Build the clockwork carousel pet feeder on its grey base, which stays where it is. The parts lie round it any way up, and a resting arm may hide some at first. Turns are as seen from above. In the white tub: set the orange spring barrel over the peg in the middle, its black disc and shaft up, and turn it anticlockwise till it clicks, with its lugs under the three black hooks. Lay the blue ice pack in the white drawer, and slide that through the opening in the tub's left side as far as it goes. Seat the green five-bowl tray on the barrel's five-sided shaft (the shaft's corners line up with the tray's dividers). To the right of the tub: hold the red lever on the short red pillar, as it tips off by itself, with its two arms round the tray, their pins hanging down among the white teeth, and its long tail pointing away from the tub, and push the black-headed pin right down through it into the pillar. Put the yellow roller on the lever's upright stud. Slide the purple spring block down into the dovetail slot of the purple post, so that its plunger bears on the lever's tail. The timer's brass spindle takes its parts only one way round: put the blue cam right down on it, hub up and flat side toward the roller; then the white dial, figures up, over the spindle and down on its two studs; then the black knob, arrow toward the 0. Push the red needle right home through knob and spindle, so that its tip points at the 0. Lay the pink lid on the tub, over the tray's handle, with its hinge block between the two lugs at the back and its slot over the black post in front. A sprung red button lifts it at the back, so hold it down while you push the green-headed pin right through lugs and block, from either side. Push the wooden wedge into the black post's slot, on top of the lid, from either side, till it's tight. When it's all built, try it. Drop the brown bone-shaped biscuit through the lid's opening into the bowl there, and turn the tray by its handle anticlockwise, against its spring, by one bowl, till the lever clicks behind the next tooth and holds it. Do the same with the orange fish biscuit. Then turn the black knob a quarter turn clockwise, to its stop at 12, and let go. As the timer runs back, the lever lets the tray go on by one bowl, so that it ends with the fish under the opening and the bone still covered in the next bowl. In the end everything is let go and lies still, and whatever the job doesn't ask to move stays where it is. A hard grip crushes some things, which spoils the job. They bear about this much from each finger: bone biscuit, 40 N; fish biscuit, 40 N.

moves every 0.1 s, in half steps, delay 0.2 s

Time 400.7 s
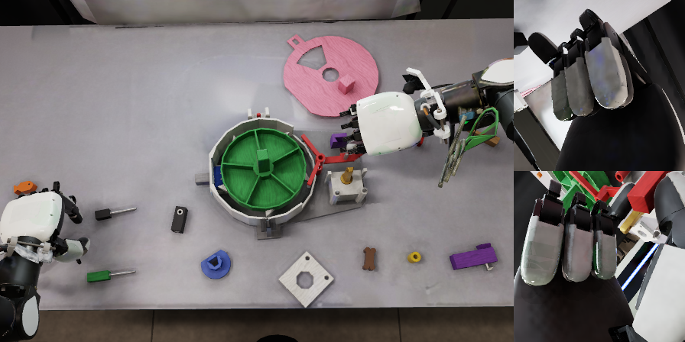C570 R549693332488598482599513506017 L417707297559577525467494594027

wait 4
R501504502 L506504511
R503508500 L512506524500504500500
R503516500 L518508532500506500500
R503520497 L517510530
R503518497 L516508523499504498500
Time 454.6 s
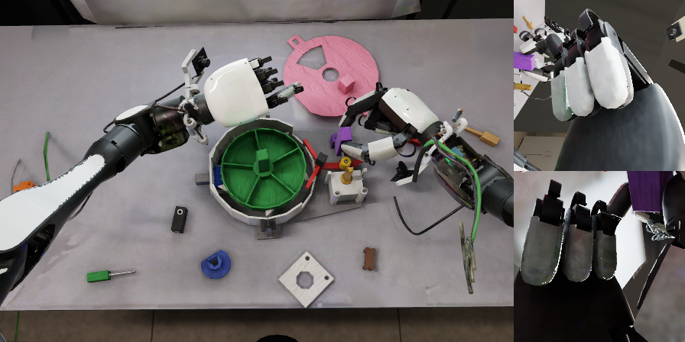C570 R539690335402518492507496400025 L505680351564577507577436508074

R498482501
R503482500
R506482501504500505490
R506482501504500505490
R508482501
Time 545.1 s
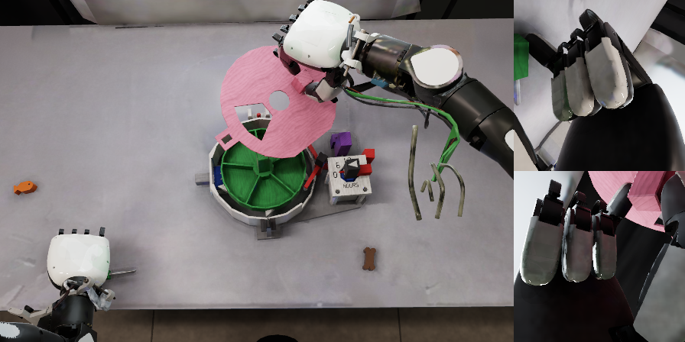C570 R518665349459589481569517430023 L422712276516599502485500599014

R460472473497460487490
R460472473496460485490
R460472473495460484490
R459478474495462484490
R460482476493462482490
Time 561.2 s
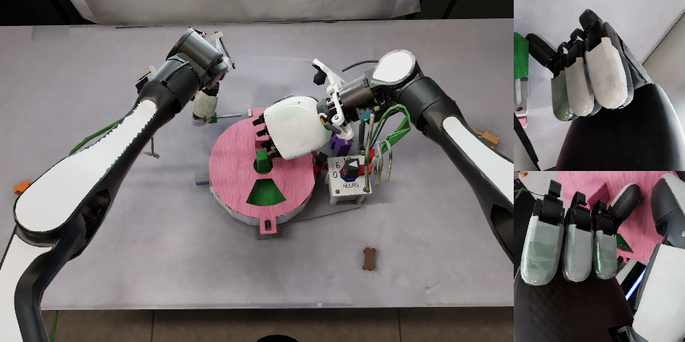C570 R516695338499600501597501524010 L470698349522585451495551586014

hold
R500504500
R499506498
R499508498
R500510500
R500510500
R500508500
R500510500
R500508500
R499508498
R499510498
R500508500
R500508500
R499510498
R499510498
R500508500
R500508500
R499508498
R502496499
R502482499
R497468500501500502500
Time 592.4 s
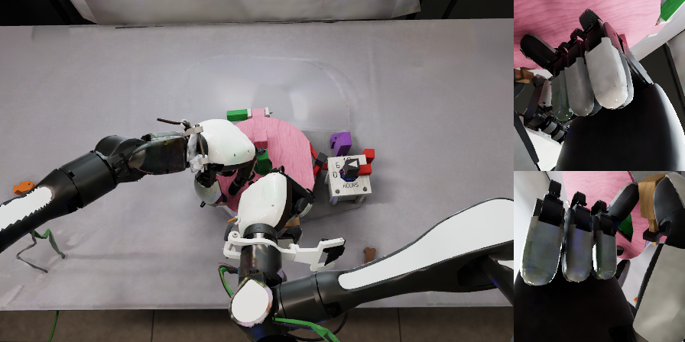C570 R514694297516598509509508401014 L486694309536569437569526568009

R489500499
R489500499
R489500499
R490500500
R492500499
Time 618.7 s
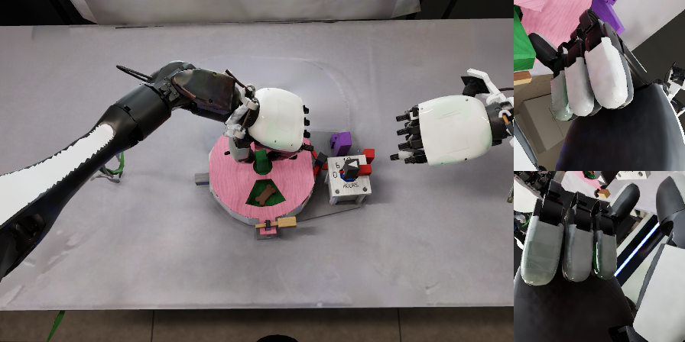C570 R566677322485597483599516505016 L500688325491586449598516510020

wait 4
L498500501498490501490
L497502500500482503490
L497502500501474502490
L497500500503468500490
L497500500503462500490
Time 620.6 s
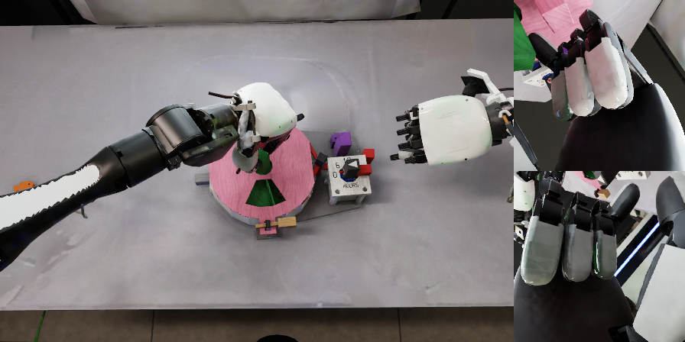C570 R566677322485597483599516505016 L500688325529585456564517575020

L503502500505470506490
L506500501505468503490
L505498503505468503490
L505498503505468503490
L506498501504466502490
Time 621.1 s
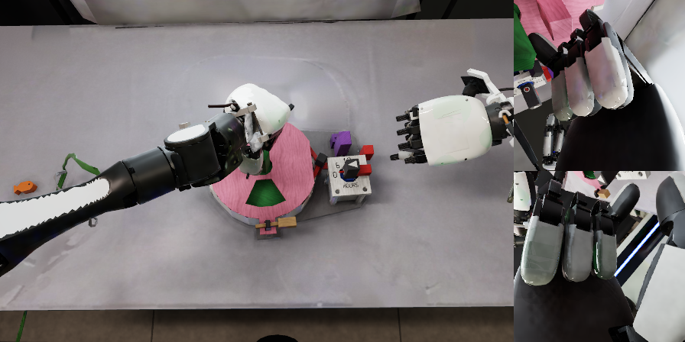C570 R565677322485597483599516505016 L500688325540585466541517590020

L506498501504472502490
L507498502504480502490
L507498502504490502490
L506498501
L506498501
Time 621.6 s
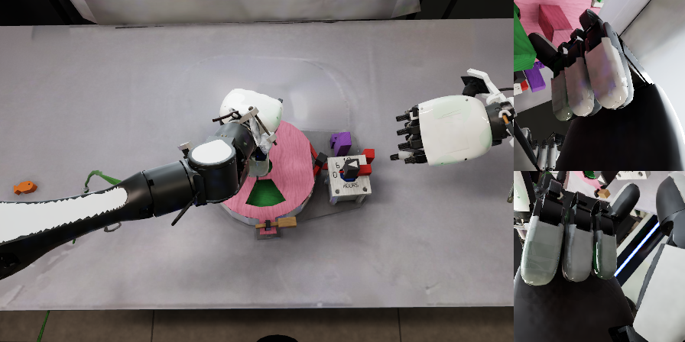C570 R565677322485597483599516505016 L500688324547586479516516598020

L504498502
L504498502
L504498502
L504498502
L504498502
L504498502
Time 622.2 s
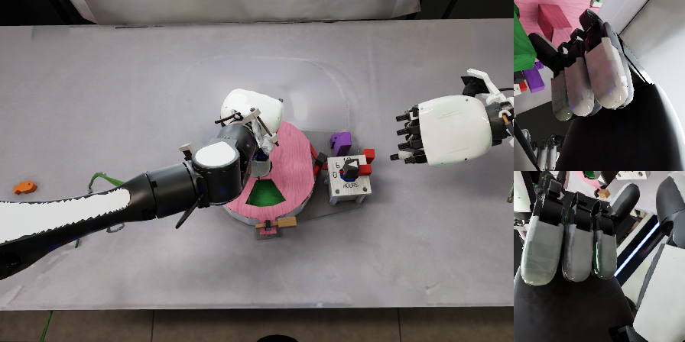C570 R565677322485597483599516505016 L500688324546586479516515598020

L503498500
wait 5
L503498500500494500490
L501500502500484500490
L503500500500488500490
hold
hold
hold
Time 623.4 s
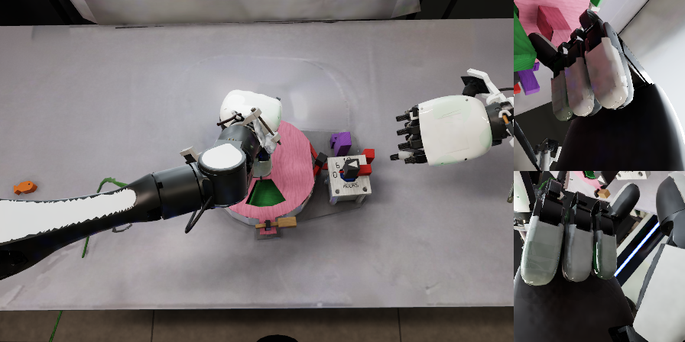C570 R565677322485597483599516505016 L500688324547586482509515598020

hold
L501500502499500498520
L503500500499500498520
L500500500499500498516
L492504496498498501509
L487504497498498504507
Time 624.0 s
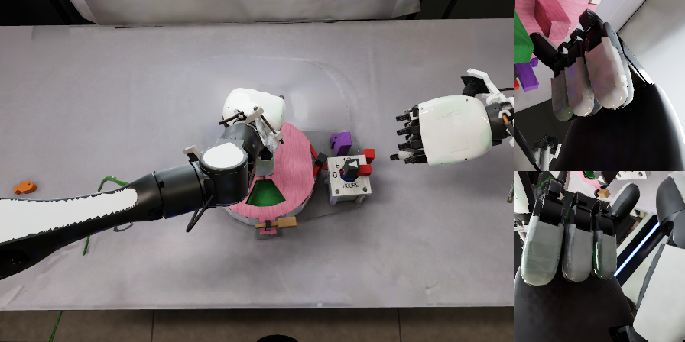C570 R565677322485597483599516505016 L502687325549586482511514598025

L490504498498498501506
L494502499498498501505
L494502499498500501505
L499488498500500500505
L502474499500498500505
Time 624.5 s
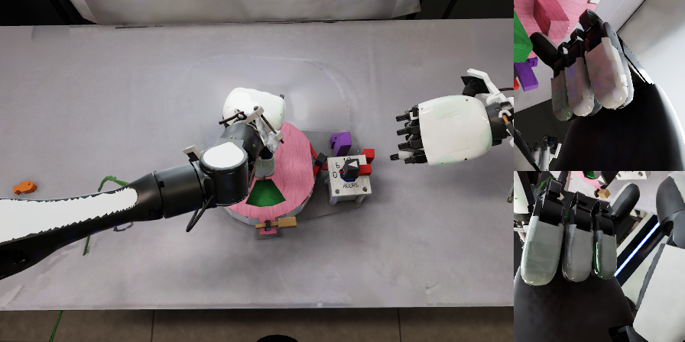C570 R565677322485597483599516505016 L502687325548586482511514598029

L492456499501496504505
L487446497502496506500
L461456496503494510508
L438472493503494513508
L445484495502494509507
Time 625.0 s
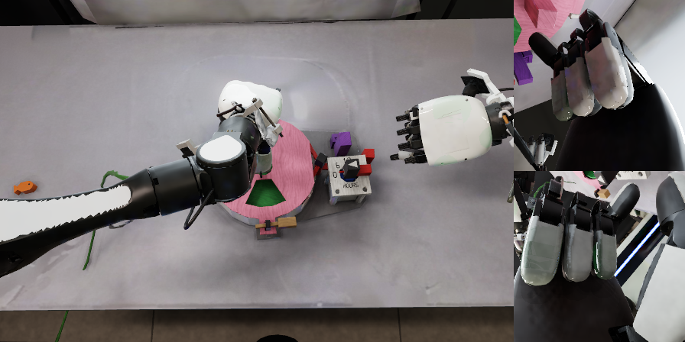C570 R565677322485597483599516505016 L499679325545588484508514599030

L439500495501494507506
L431510494502494509505
L423514493502494512505
L441512496502496509505
L441512496501496507505
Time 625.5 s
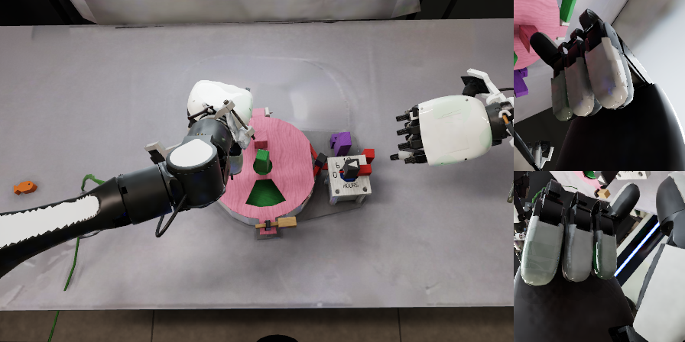C570 R565677322485597483599516505016 L485678323539591487503513599032

L434514494501496507505
L424518492502496509505
L439512495502496506505
L439512495502496506505
L434516494502496509500
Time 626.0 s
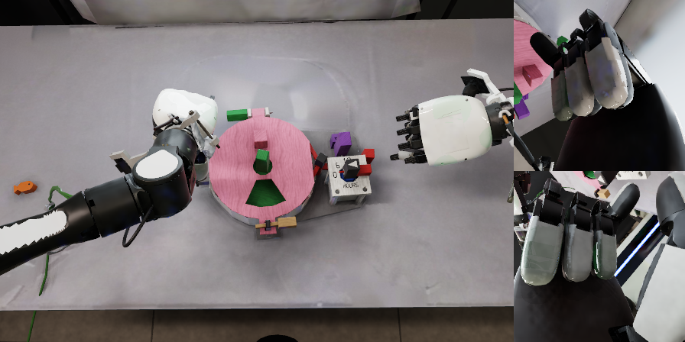C570 R565677322485597483599516505016 L469681322532594489498512599033

L424518492500496510500
L441512494501496507500
L439512495502496506500
L433514493503496507500
L424518492500496510500
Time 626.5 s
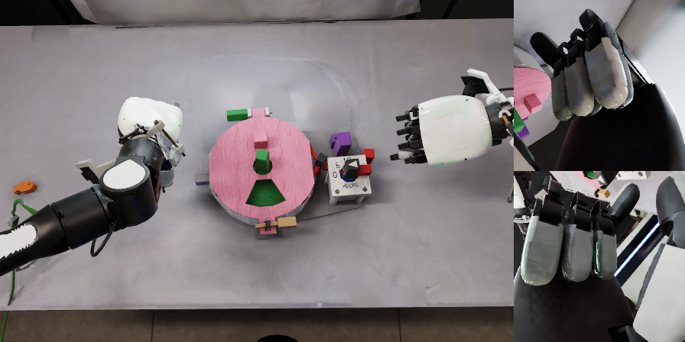C570 R565677322485597483599516505016 L455684321528596492495510599033

L439512495499496508500
L438510496501496507500
L432514495503496507500
L421516494503496510500
L432510495502496512500
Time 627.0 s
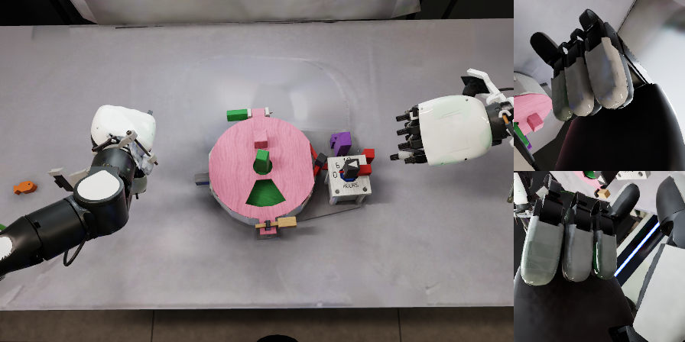C570 R565677322485597483599516505016 L444688319524597493494509599033

L433510497500496510500
L429514495502496509500
L420518493502496512500
L437510495500498510500
L435510496500498510500
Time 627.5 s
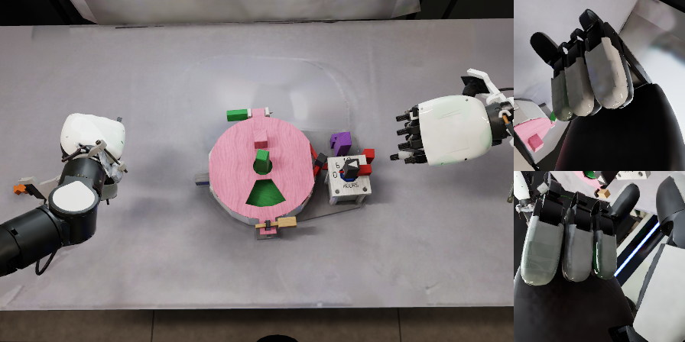C570 R565677322485597483599516505016 L427692318518598495489507599033

L431514494502498509500
L418518491500498513500
L435510493499498511500
L437510495499498511500
L434516494500498510500
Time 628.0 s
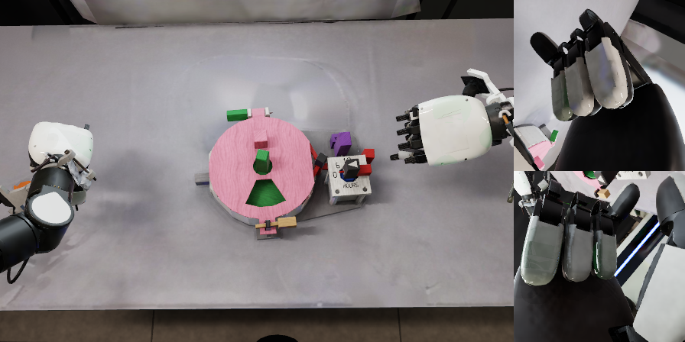C570 R565677322485597483599516505016 L412695316511599497486505599033

L420522490500498513500
L444514491499500511500
L445512493499500511500
L448514496501498507500
L444514494498498510500
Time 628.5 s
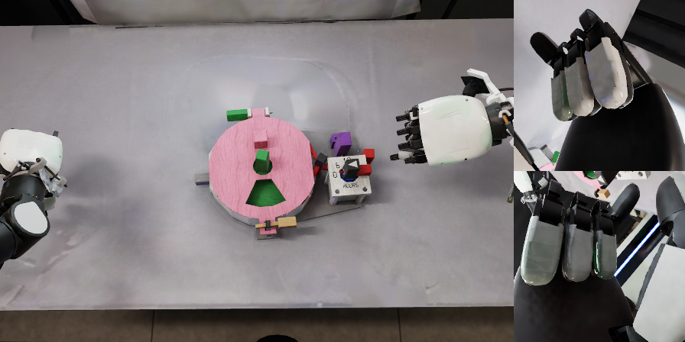C570 R565677322485597483599516505016 L399698315507600499484503599033

L451510496499500508500
L468508498
L471508495499500506500
L476508496499500506500
L479508496
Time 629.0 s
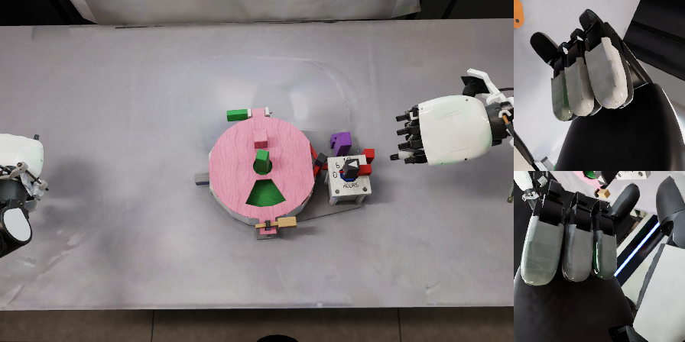C570 R565677322485597483599516505016 L390700314503600499482502598033

L483506498
L483506498500500503500
L483504498
L483506498500500503500
L489504499
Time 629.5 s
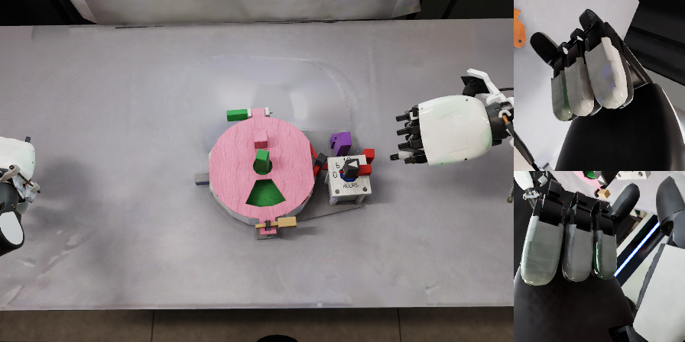C570 R565677322485597483599516505016 L385701314501600499481501598033

L494504499
hold
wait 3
L503508510500498500500
L507516518
L513526523500496497500
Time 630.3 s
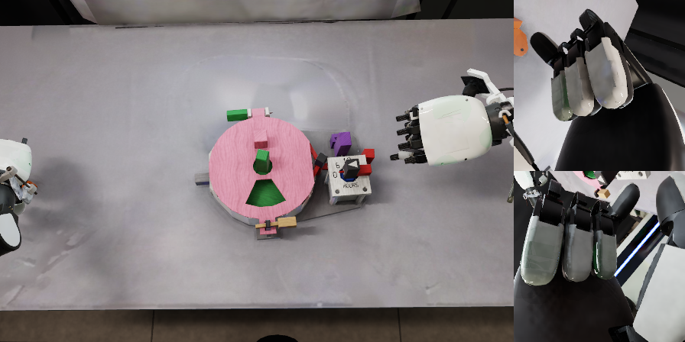C570 R565677322485597483599516505016 L383702314498600498482501598033

L513530520
L513528516499496498500
L509526508
L507522505
L504520502
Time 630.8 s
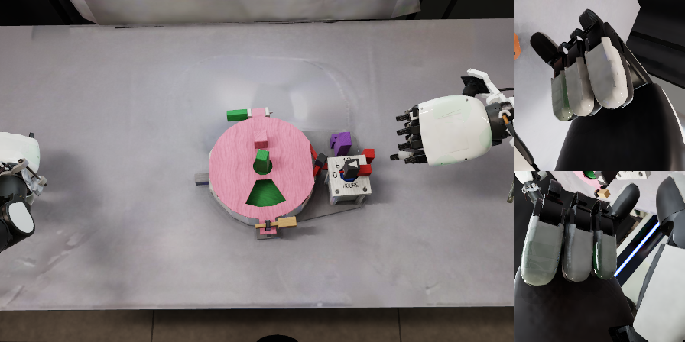C570 R565677322484597483599516505016 L384706318498600499480501598033

L503518500
L500518500
L502518499
L502514499
L503508500
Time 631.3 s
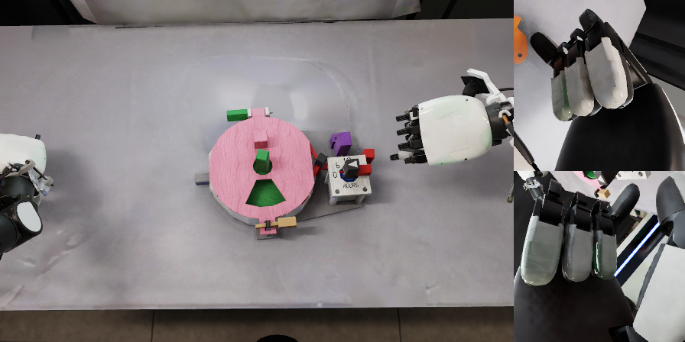C570 R565677322484597483599516505016 L385711319499600499479501598033

L500504500
L502504499500500500464
L502504499500500500464
L502504499500500500479
L500502500500500500486
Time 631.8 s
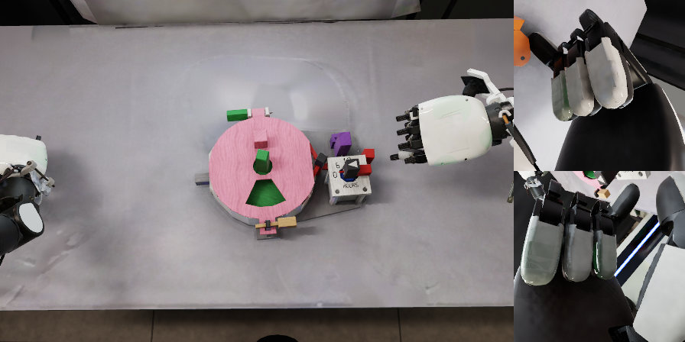C570 R565677322484597483599516505016 L385711319499600499479501598017

L500500500500500500486
L502500499500500500486
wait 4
L500484500
L501468502
L517454502500504500490
L530444502502506499490
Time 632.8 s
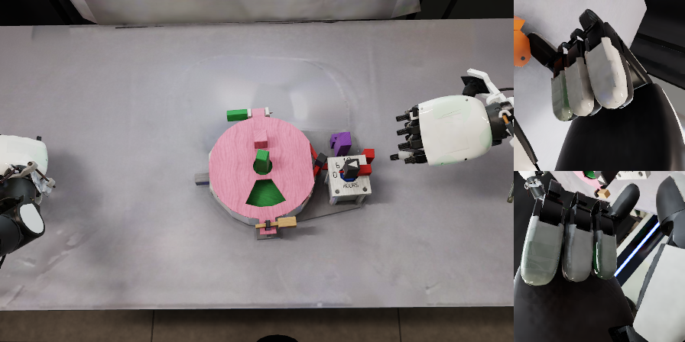C570 R565677322484597483599516505016 L385711318499600498479502598017

L551452500503510497490
L566464499503512497490
L566476499502512499490
L572482496502514496490
L576484495502514496490
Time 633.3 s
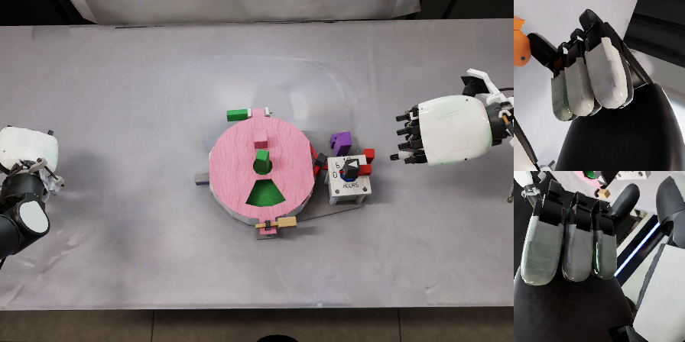C570 R565677322484597483599516505016 L397702318497600498489502599017

L576482495502516499490
L553488499503510497490
L554490497502510496490
L563488495500512500490
L579488496500514497490
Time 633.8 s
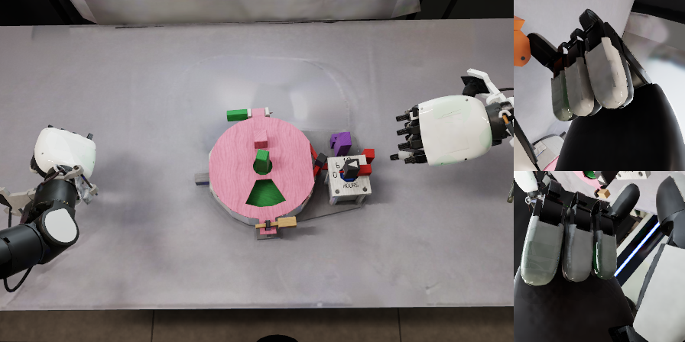C570 R565677322484597483599516505016 L411699317498600498500502600017

L564492497501510494490
L563492495500512497490
L569488496502514499490
L580486494502516496490
L560494495499512496490
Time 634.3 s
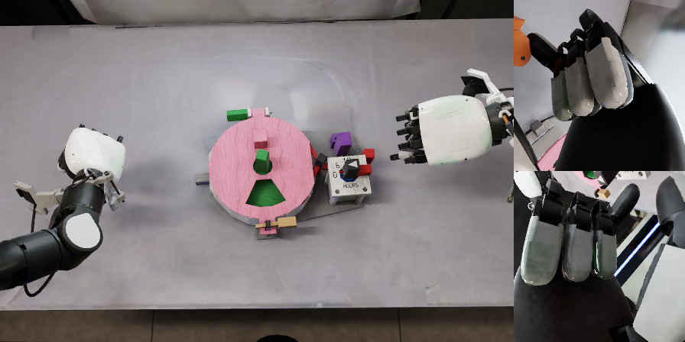C570 R565677322484597483599516505016 L426696316497600500511501599017

L560494495499512496490
L567490495500512497490
L580486494500516497490
L563492495500512497490
L563492495499512496490
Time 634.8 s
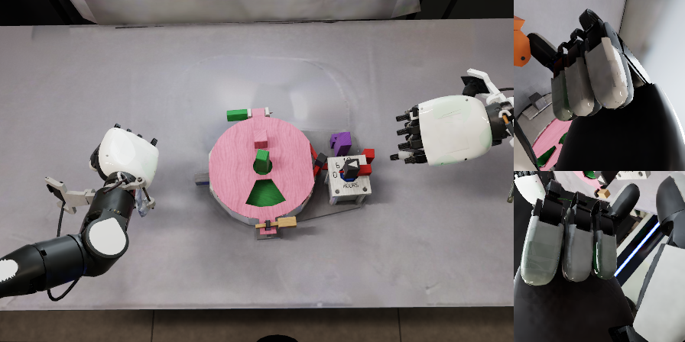C570 R565677322484597483599516505016 L441694315497600500522501597017

L567490495500514497490
L580486494500516497490
L562492494500512497490
L565492494499512496490
L570490495499514498490
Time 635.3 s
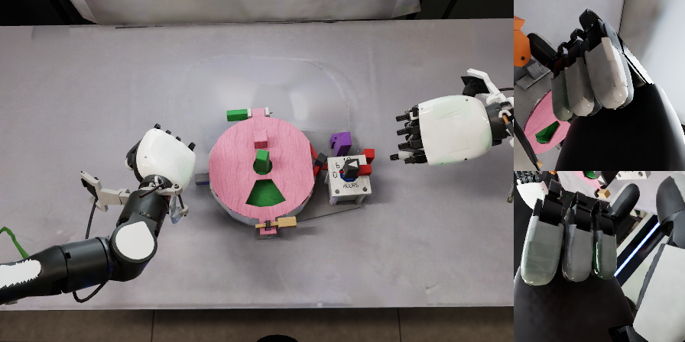C570 R565677322484597483599516505016 L456692314498600500534501594017

L580486494500516497490
L565492494499512496490
L563492493500512497490
L569490496502514499490
L580486497500516497490
